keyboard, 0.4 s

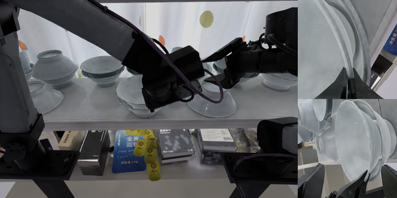R 175 215 448, -51 38 77, 39 90 -19, 59. L 13 315 411, 18 74 65, 29 59 -75, 2. Camera 408, -1 59 81, 100 1 0

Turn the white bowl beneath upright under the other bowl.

L> a1 z15
